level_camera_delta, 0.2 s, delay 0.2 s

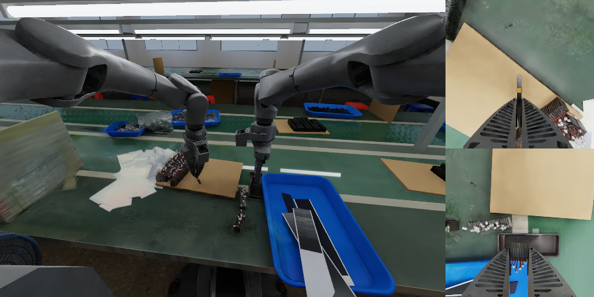R 142 476 581, 0 100 1, 15 -1 99, 35. L -113 484 612, -8 98 17, -90 0 -43, 7. Base. Camera 550, 0 51 86, 100 0 0

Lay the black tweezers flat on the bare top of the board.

R500522500499500500497 L505513515500499500495 B500500500
